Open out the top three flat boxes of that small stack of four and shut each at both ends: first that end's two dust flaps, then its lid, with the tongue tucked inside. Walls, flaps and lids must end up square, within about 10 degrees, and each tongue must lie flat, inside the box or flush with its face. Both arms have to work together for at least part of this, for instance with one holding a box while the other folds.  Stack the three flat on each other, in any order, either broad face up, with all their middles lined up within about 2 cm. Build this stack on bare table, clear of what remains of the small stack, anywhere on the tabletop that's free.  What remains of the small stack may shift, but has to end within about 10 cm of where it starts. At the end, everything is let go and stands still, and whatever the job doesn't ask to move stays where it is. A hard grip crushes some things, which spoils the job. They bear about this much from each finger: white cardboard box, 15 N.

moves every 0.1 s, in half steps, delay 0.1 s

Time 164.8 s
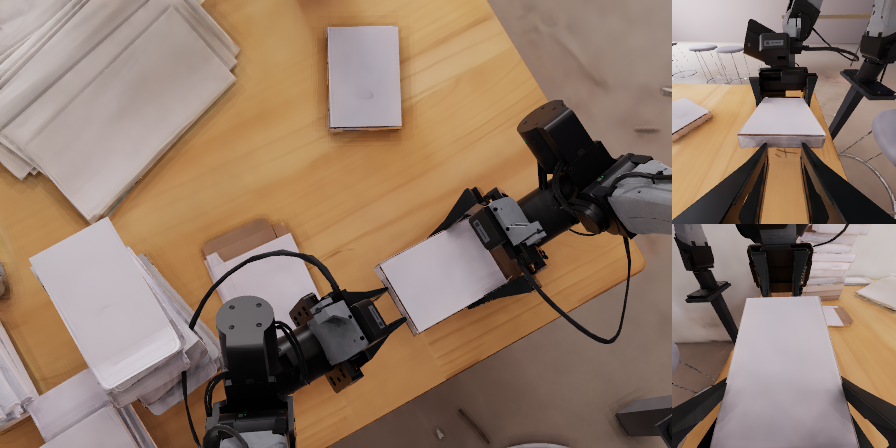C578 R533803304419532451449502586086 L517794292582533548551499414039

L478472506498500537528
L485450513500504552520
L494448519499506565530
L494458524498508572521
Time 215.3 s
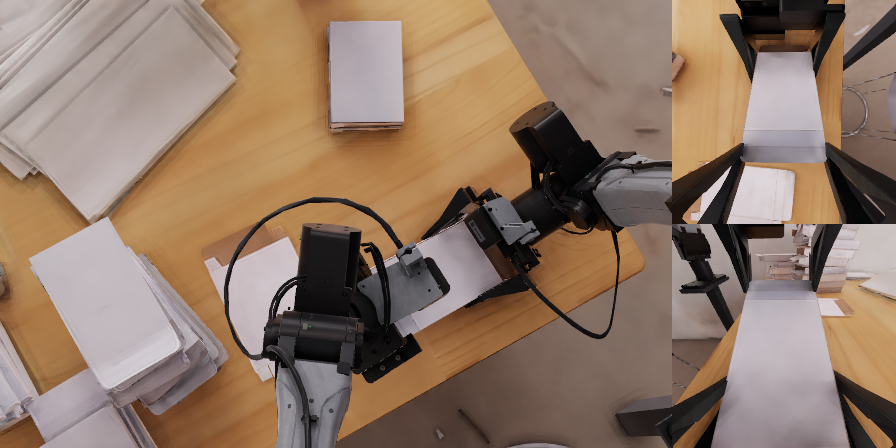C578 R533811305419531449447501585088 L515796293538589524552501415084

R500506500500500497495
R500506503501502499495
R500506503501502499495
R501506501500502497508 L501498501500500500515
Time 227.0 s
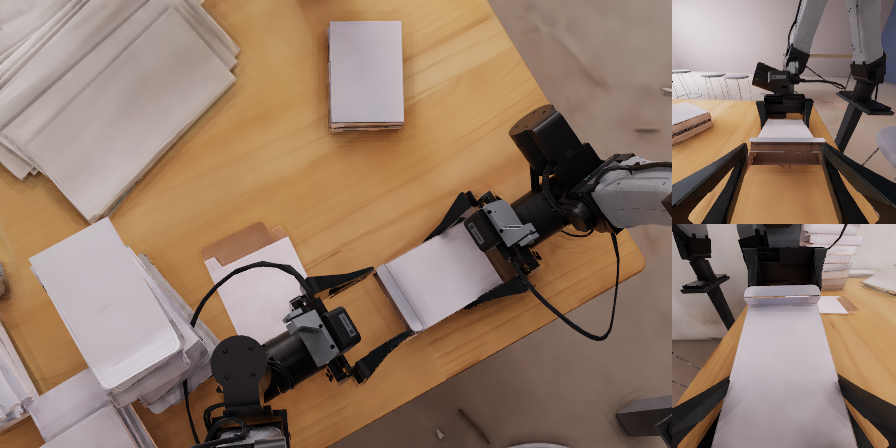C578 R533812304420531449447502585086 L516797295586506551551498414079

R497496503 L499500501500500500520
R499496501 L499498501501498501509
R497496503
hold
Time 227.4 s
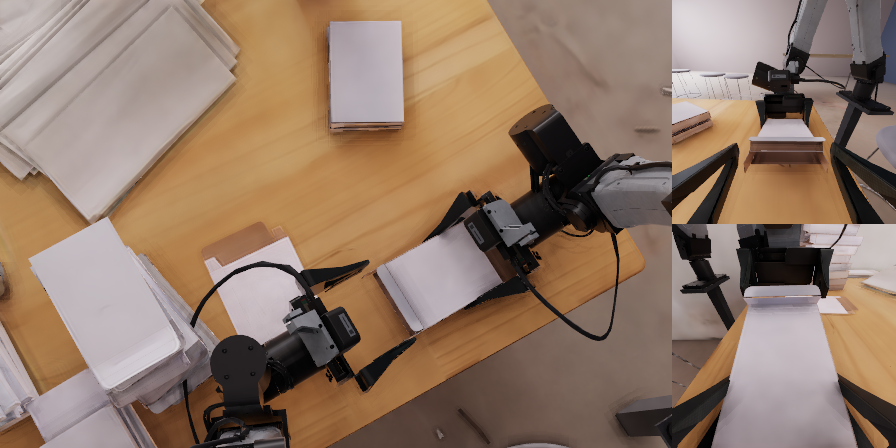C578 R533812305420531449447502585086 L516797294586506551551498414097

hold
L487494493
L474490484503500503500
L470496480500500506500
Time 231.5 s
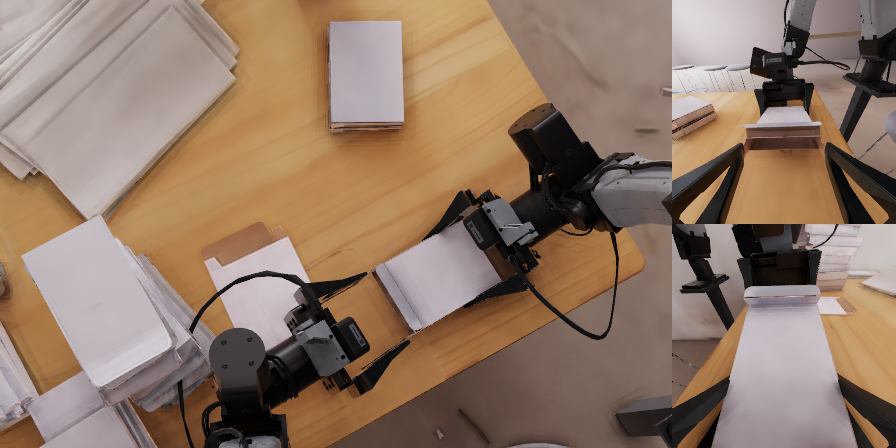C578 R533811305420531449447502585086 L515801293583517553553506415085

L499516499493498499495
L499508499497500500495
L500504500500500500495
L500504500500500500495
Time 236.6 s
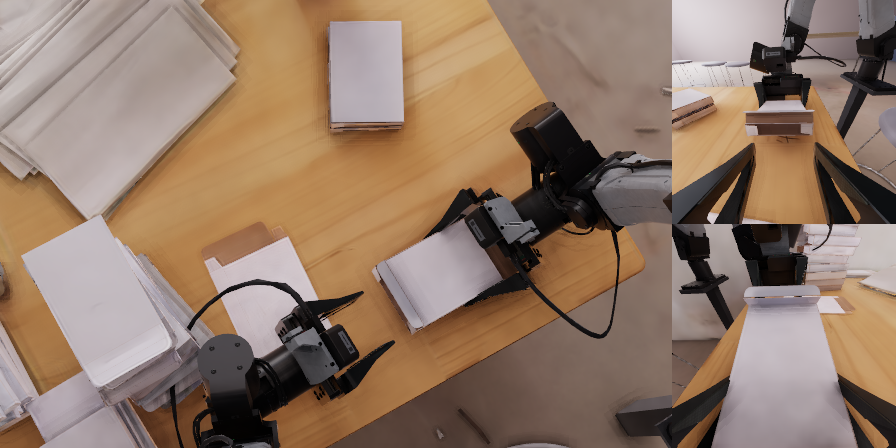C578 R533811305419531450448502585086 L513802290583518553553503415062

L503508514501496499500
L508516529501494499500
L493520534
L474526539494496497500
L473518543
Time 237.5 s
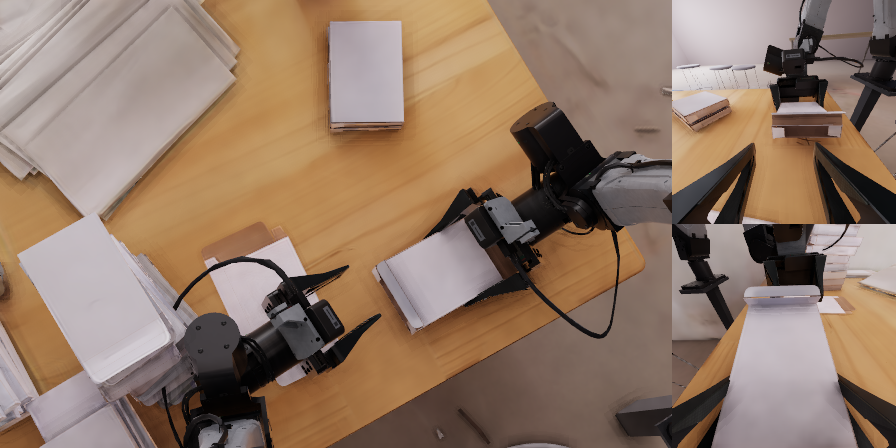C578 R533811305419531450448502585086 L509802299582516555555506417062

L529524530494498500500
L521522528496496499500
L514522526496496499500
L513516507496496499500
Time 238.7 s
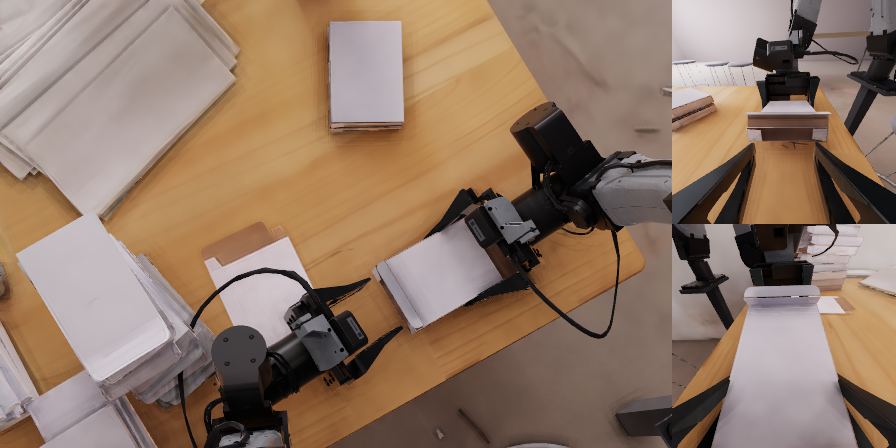C578 R533811305419531450448502585086 L515804294582517554555503416062

L497498497501500499500
L486494498
L481490491
L478490488
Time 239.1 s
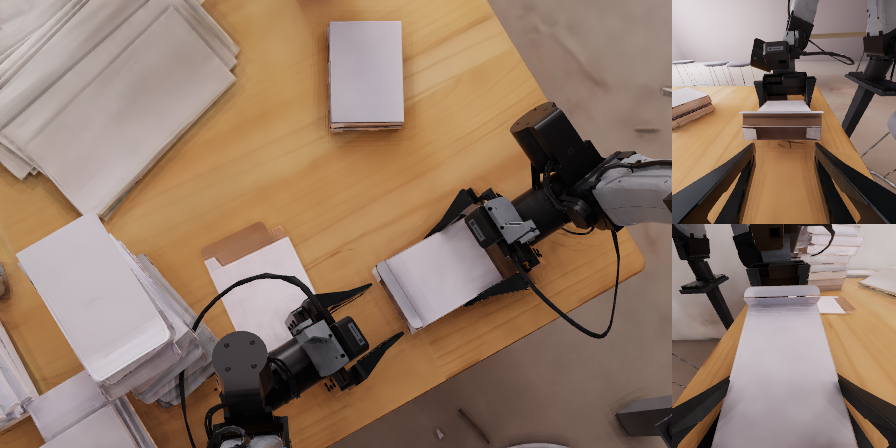C578 R533811305419531450448502585086 L515804293582517554555503416062

L481488485
L501492490506502503520
L517494494507502504520
L513498498503502503526
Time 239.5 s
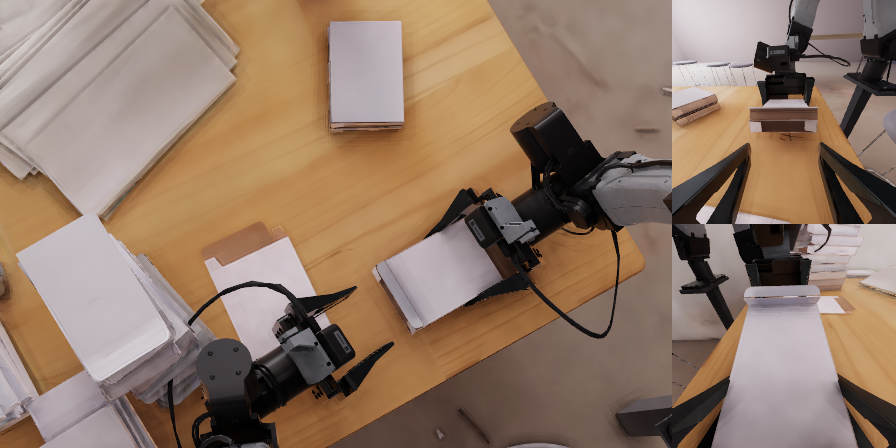C578 R533811305419531450448502585086 L512803291582517555555503416081

L501498501500500500517
L506500508500500500508
L515502511
L513502509
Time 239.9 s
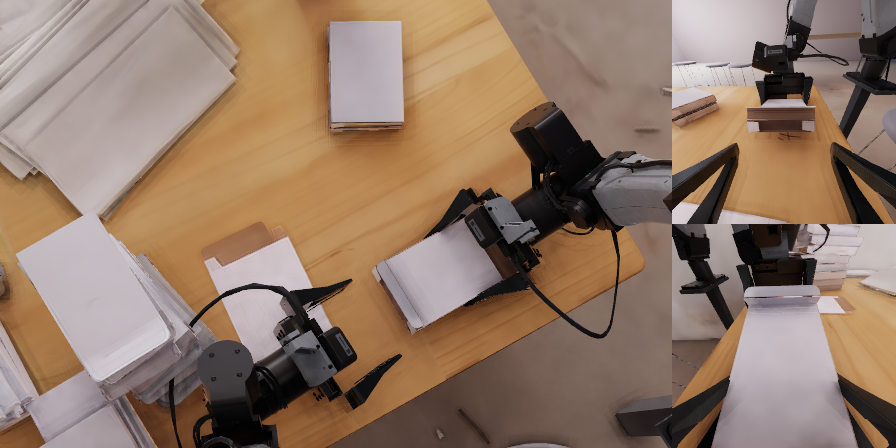C578 R533811305419531450448502585086 L512803290582517554555504416097

L512502511
L509502511
L507502512
L507502512
L507502512
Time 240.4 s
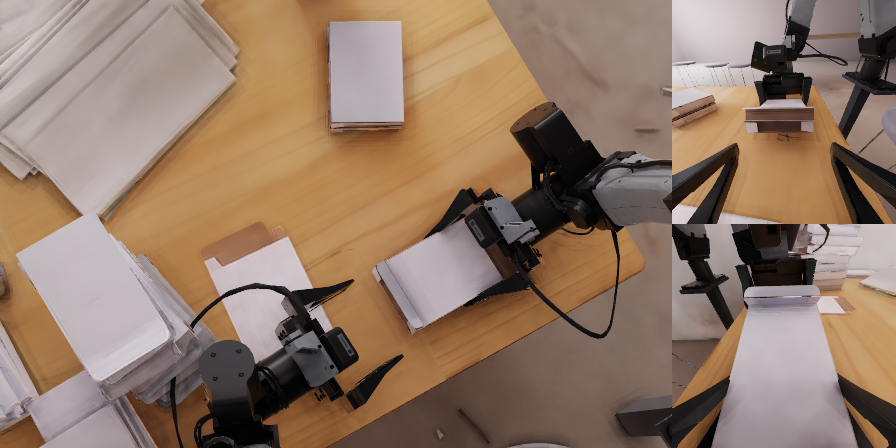C578 R533811305419531450448502585086 L513803290583517554554504416097

L505502513
L500502511
L500506506
L500508503
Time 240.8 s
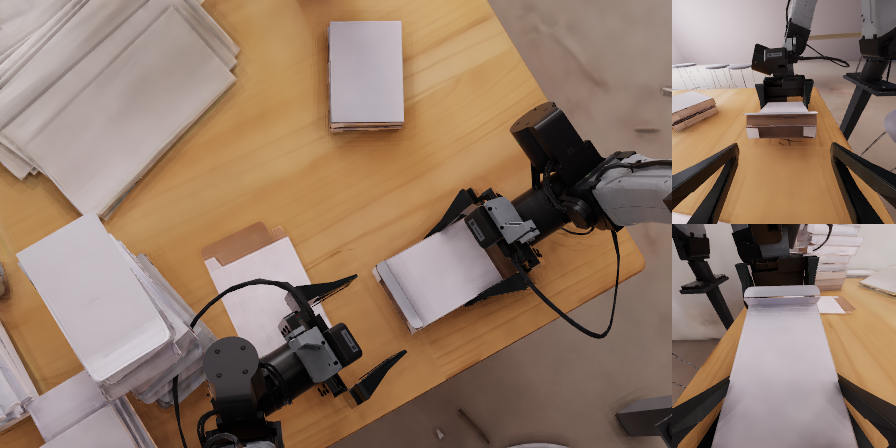C578 R533811305419531450448502585086 L513802292582516554554505416097

L500508500
L500506500
hold
hold
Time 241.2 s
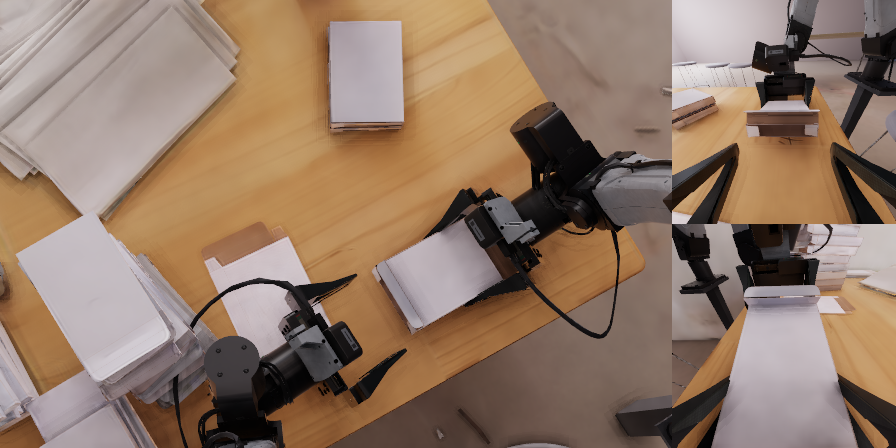C578 R533811305419531450448502585086 L513803292582517555555504416097

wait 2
L509502503
L517506508
L519506509
L513506509
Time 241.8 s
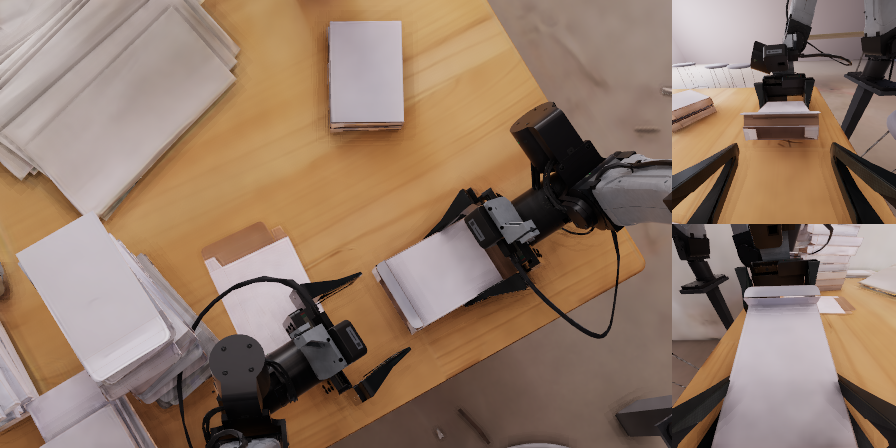C578 R533811305419531450448502585086 L515804292583517554554504416097

L503502506500498500495
L499500501501498499495
L499500499500498500495
L497502497497498500495
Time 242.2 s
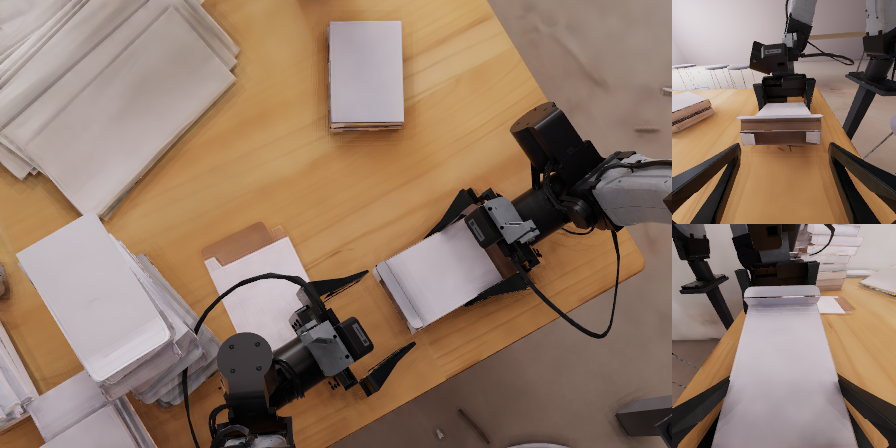C578 R533811305419531450448502585086 L516804293582516554554505416092

L497504497497498500495
L498502496497500500495
L498502496497500500495
L498502496497500500495
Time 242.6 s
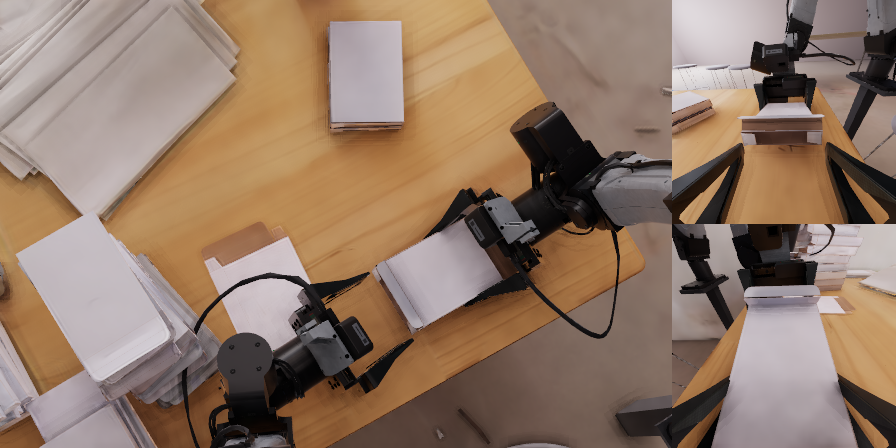C578 R533811305419531450448502585086 L516804293582516555555505416084

L498500496499500499495
L500500497500500500495
L500500497500500500495
L500500497500500500495
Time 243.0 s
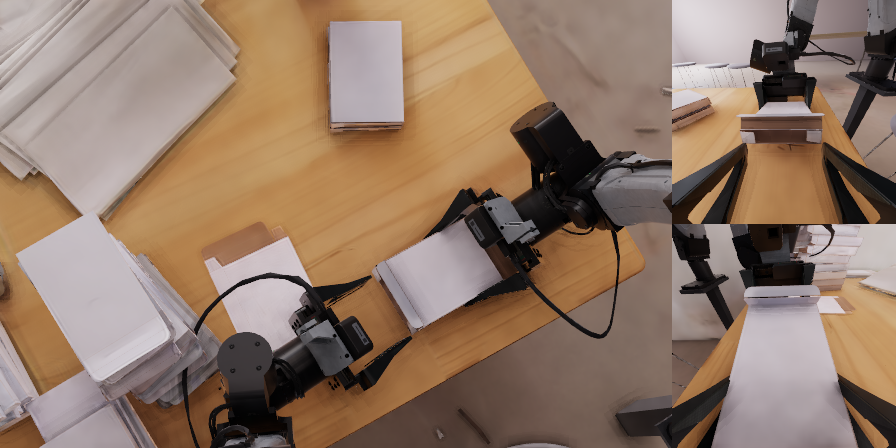C578 R533811305419531450448502585086 L516804293582517555555504416078

L500500497500500500495
L500500497500500500495
L500500497500500500495
hold
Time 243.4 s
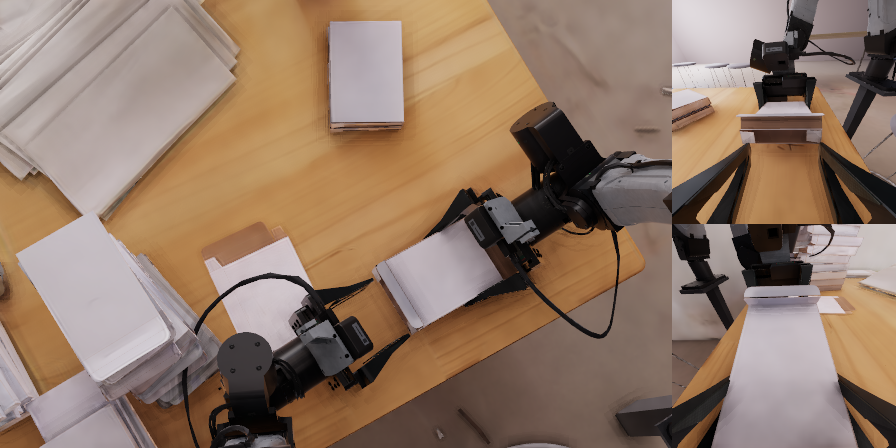C578 R533811305419531450448502585086 L516804293582517554555504416070

hold
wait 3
L503498503500500500495
L504500507500500500495
L507502510500500500495
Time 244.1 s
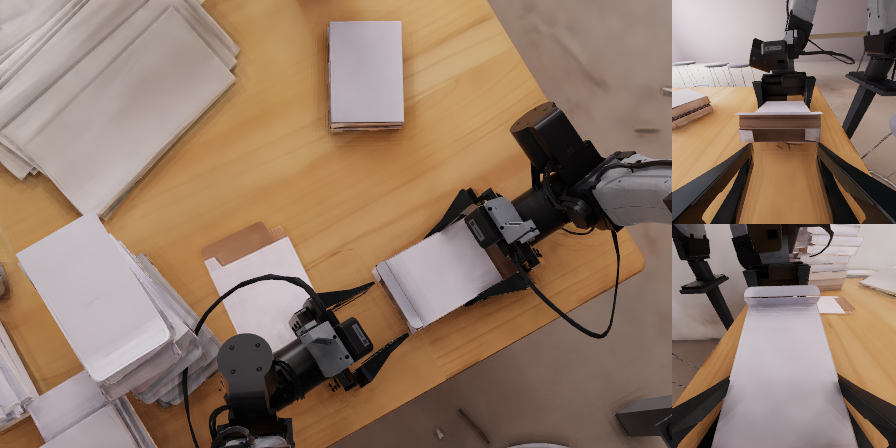C578 R533811305419531450448502585086 L516805293582517554555504416066

L510502510
L512502511
L512502514
L509502514
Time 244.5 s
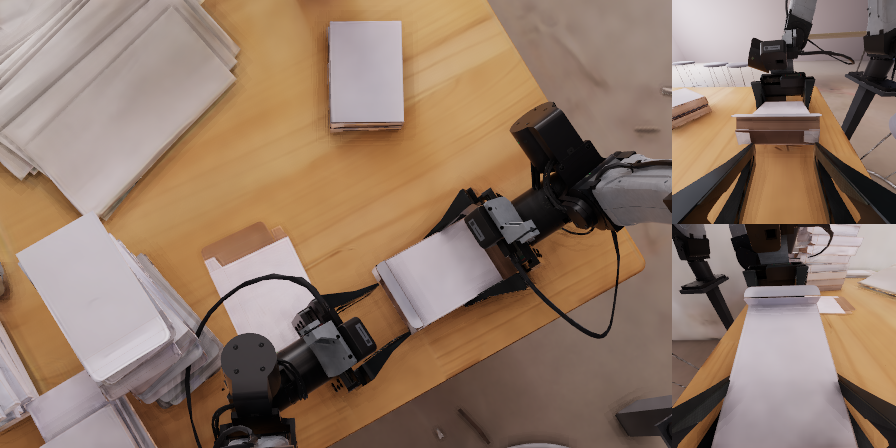C578 R533811305419531450448502585086 L517805293582517554554504416062

L507502512
L507502512
L507502512
L507502512
L507502512
L507502512
L507502510
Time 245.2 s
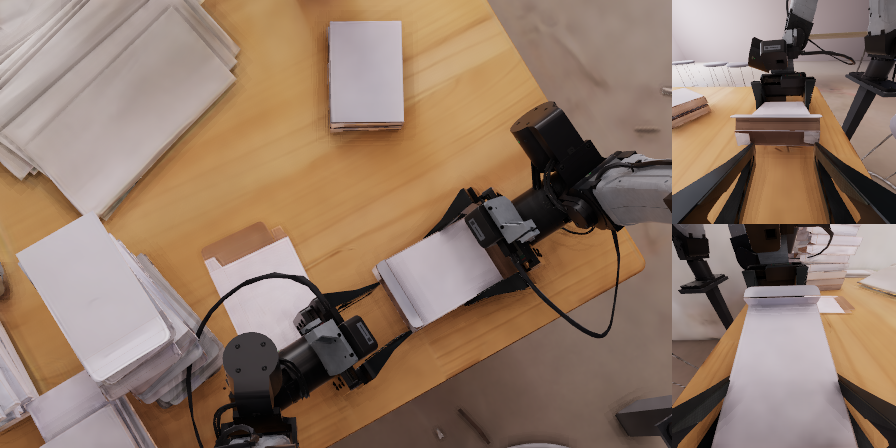C578 R533812306419532450448502586086 L518805294582517554555503416062

R500500494 L506500505
R500498494 L504498504
R498498493 L506498503
R498498493 L506498503
R498498493 L506498503
R500498494 L506498503
R500498494 L506498503
R498498493 L506498503
R498498493 L506498503
R498498493 L506498503
R498498493 L506498503
R498498493 L493492490
R498498493 L481486477503502500500
R498498493 L474484475
R498498493 L464484474
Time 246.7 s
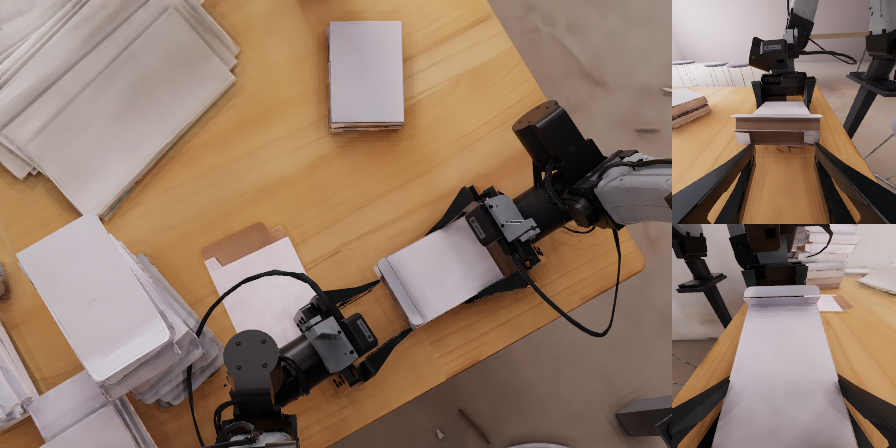C578 R533812306419532450448502586086 L518805294583517554554503416062

L470484477
L472484480
R504502507 L479486478
R504504507 L482486478
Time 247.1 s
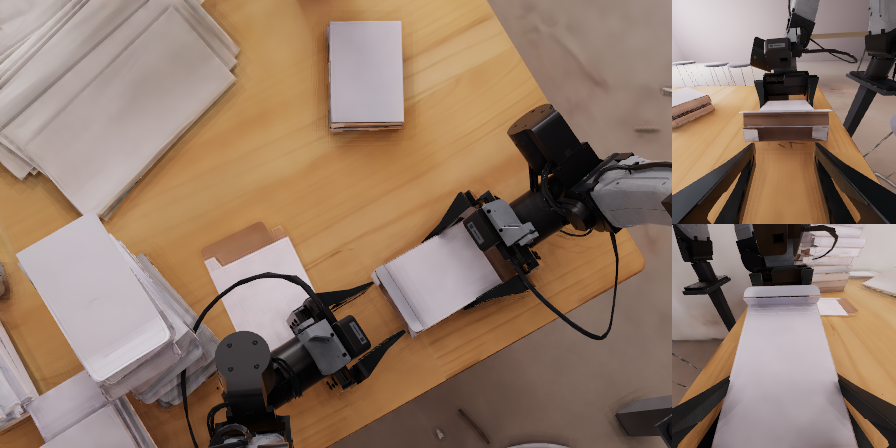C578 R533811304420531449447502585086 L516805293582517554555504416062

R504504507 L482486478
R503504506 L484486479
R502504504 L484486479
R503504503 L487486485
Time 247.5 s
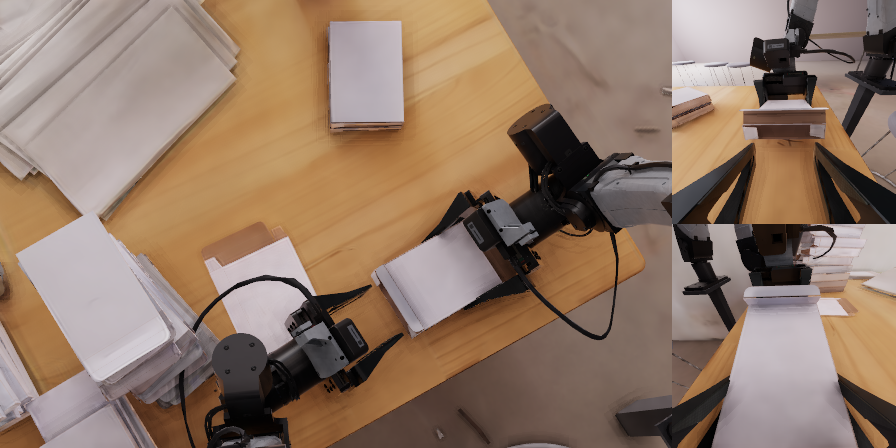C578 R533811304420531449447502585086 L514804292582517554554504416062

R503504503 L494492489
R501502501 L498498493
R501502501
R501502501
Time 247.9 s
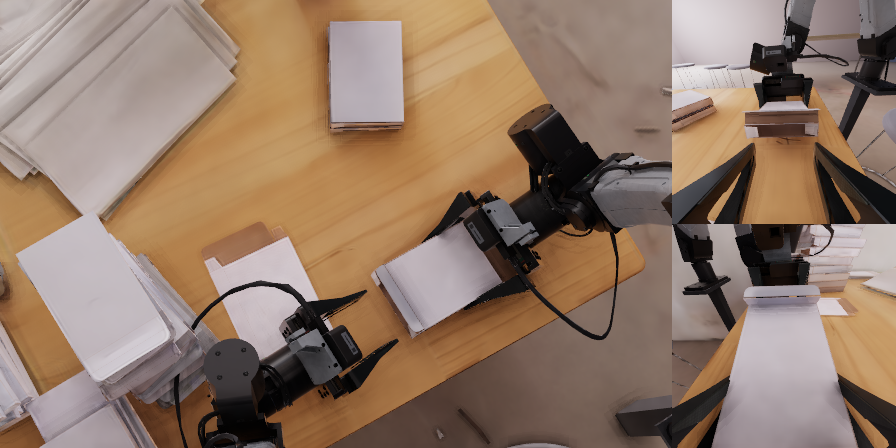C578 R533811304420531449447503585086 L514803291583516553553504416062

R500502503
hold
L492490509501498501500
L485478519504496501500
L478490529501498501500
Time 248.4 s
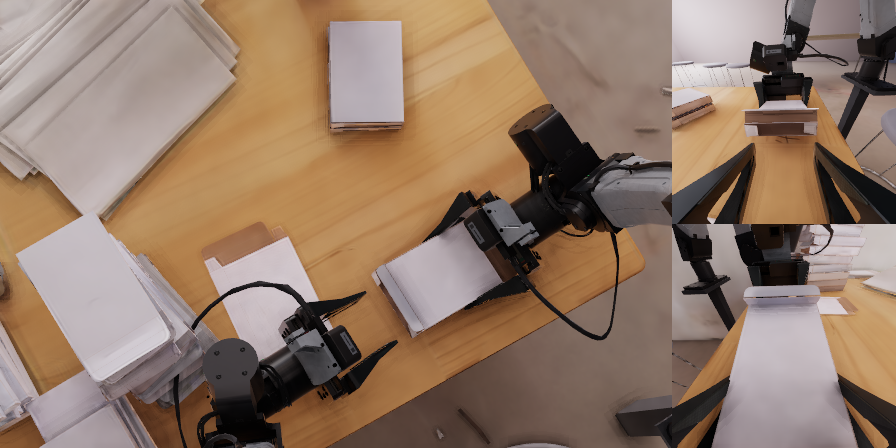C578 R533811304420531449447503585086 L513803291583517554554503416062

L477508536500498500500
L479508543
L483512542
L504522539
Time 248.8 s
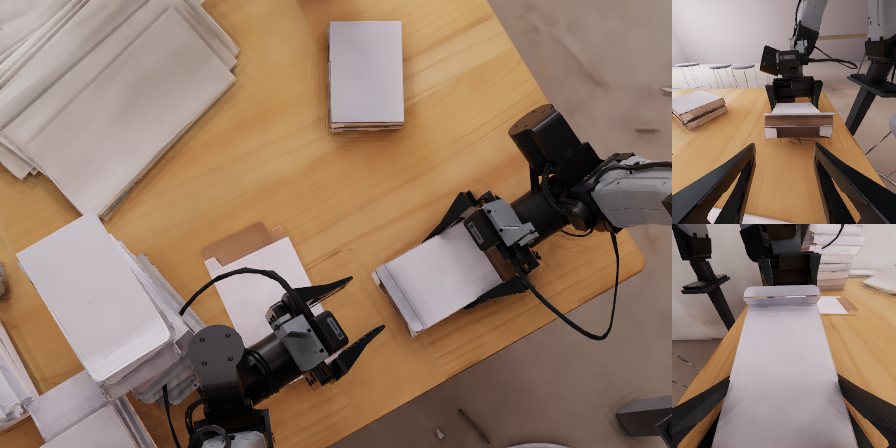C578 R533811304420531449447503585086 L510801295582516555555504417062

L524524539496500502500
L529526533
L529526527494498500500
L521528525494496500500
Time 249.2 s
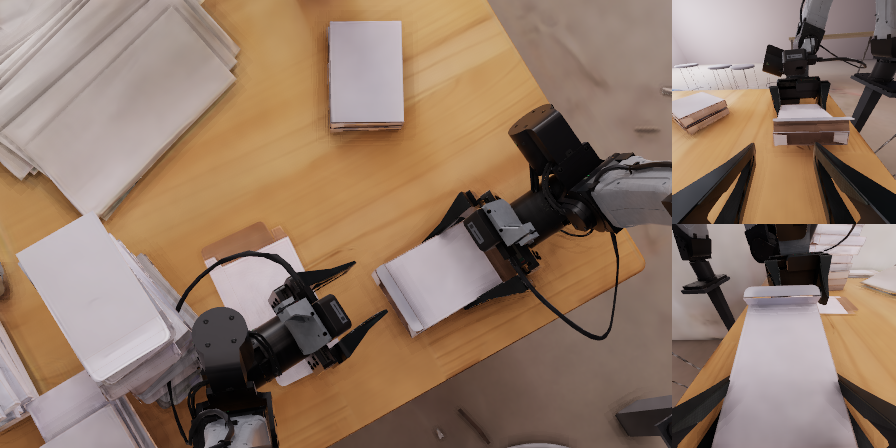C578 R533811304420531449447503585086 L511802299582517554554505416062

L515528522493496499500
L514516508
L515506492
L516508482
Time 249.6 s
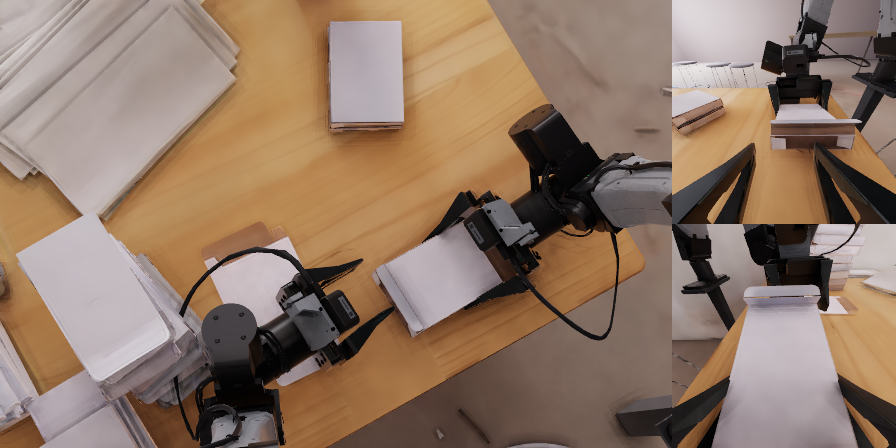C578 R533811304420531449447503585086 L513803299582517554555504416062

L518506478
L516498482
L516492485
L515494487
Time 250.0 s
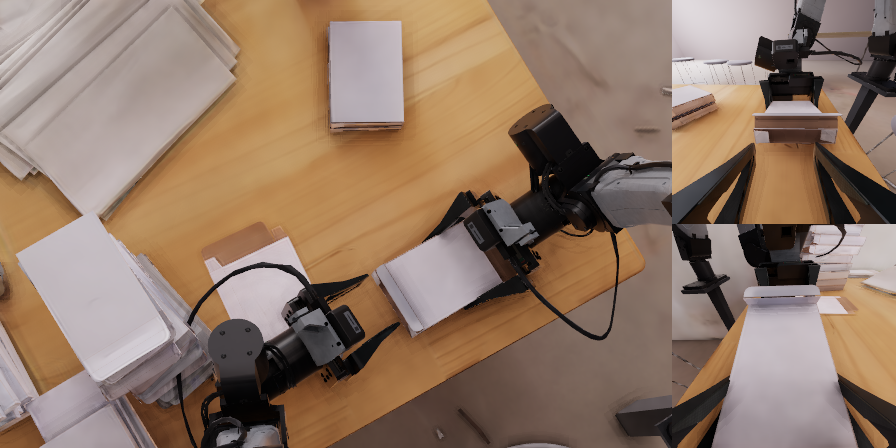C578 R533811304420531449447503585086 L515804295582518554555502416062

L517496488
L507498493
L497500497503498500500
L487496496
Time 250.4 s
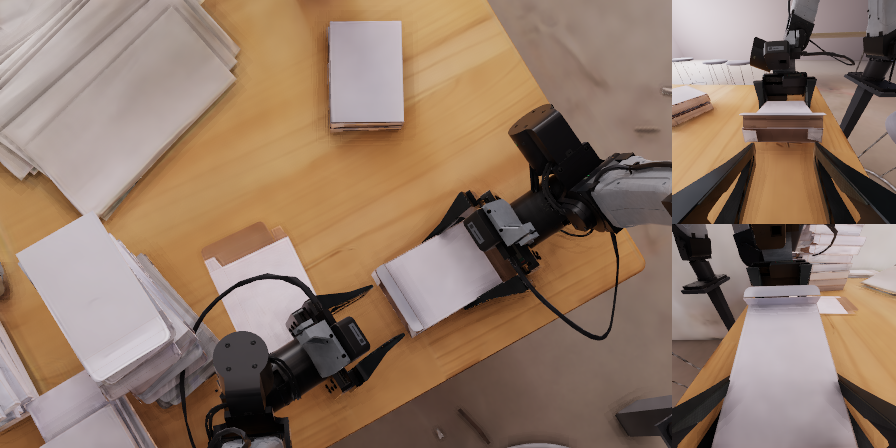C578 R533811304420531449447503585086 L516804292582518554554502416062

L481492491
L477490487
L480488487
L501492490504504501520
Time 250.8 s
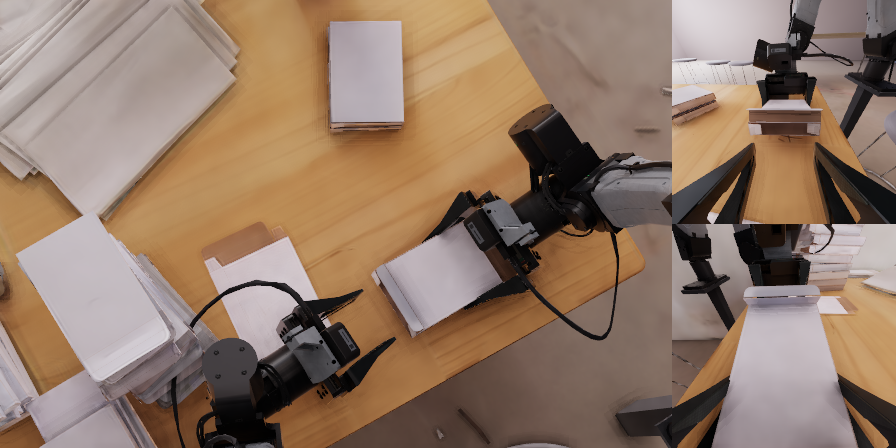C578 R533811304420531449447503585086 L512803291582518555556502417062

L517496494506504503520
L514500497501502501526
L503502500500500500517
L509502505500500500508
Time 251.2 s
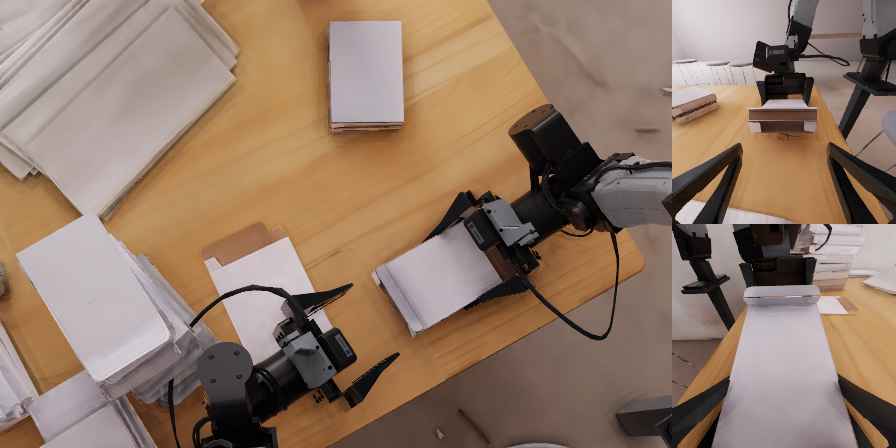C578 R533811304420531449447503585086 L512803290582518555555503417094

L514504508
L513504509
L513502509
L507504510
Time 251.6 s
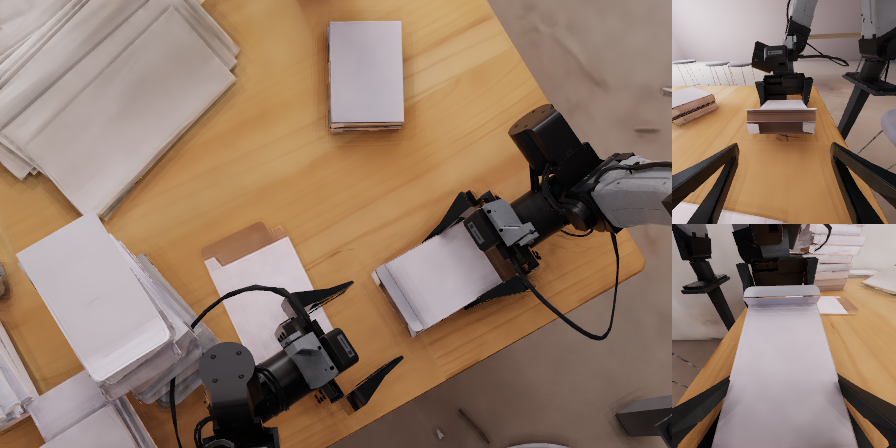C578 R533811304420531449447503585086 L513803290582517554555503416097

L507504510
L507504510
L507504510
L505504510
L502504510
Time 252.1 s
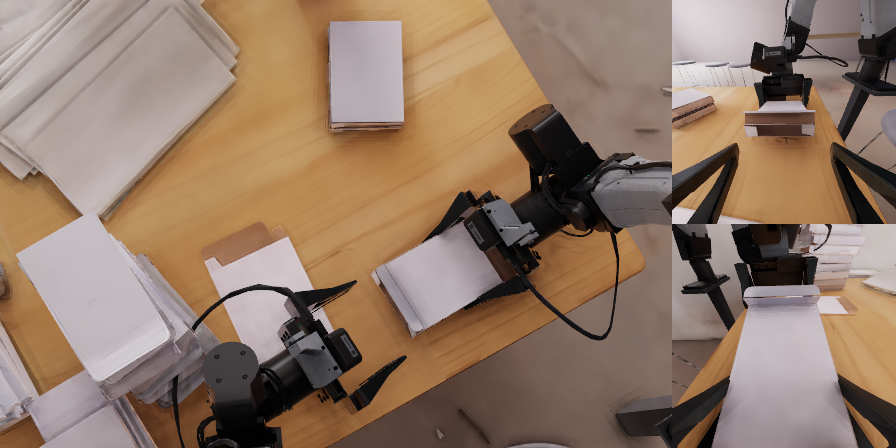C578 R533811304420531449447503585086 L513803290582517554555503416097

L500504508
L499506504
L500508500
L500506500
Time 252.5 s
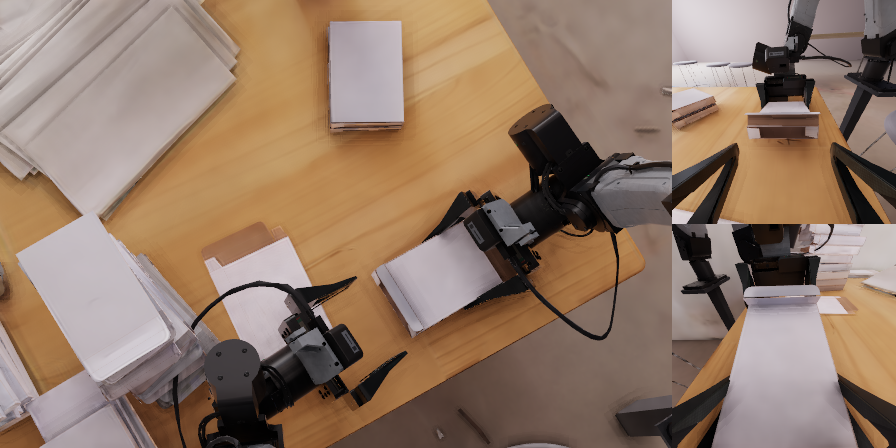C578 R533811304420531449447503585086 L513803291582518555555503417097

hold
hold
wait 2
L507504504501502499500
L514508508
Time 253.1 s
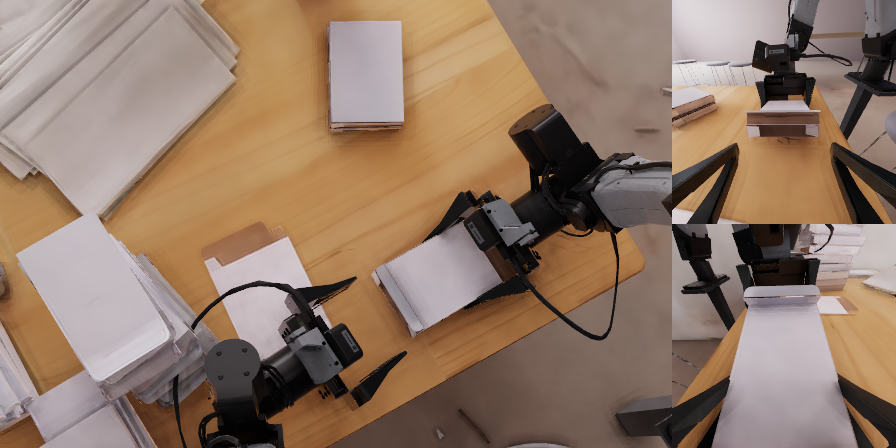C578 R533811304420531449447503585086 L514803291582517555555504417097

L517510508
L514508508
L506502505499498499495
L500500500500498497495
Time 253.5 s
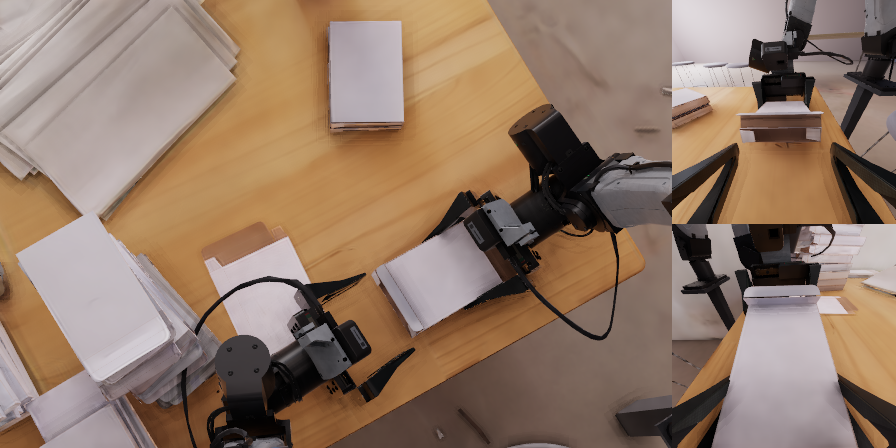C578 R533811304420531449447503585086 L516804292583516554554504416096

L499500499499498499495
L498504496496500499495
L498504496496500499495
L498504496497500500495
